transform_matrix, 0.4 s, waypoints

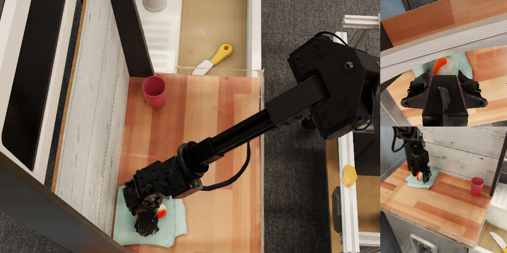R 392 167 18, 2 -1 -100, -23 -97 0, 48. Camera 317 322 782, 4 -37 -93, -100 -10 0
matrix: 0.972 -0.232 0.020 0.392 -0.232 -0.973 -0.006 0.167 0.021 0.001 -1.000 0.018; gripper: 0.048

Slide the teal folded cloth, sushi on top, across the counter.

matrix: 0.969 -0.247 0.007 0.355 -0.247 -0.969 -0.001 0.119 0.007 -0.001 -1.000 0.016; gripper: 0.049
